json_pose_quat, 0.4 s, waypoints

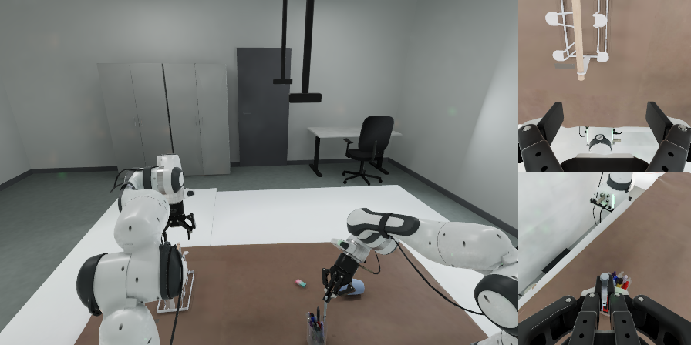R 295 -113 220, -43 60 -68, 79 61 4, 9. L 513 436 337, -15 -3 -99, 5 -100 3, 88. Camera -411 180 976, 93 -7 -36, -7 -100 0
{"right": {"position": [0.295, -0.113, 0.220], "rotation": [0.350, -0.396, -0.826, -0.194], "gripper": 0.009}, "left": {"position": [0.513, 0.436, 0.337], "rotation": [0.016, 0.997, 0.025, -0.076], "gripper": 0.088}}

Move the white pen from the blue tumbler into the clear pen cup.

{"right": {"position": [0.296, -0.113, 0.171], "rotation": [0.347, -0.390, -0.829, -0.199], "gripper": 0.000}}
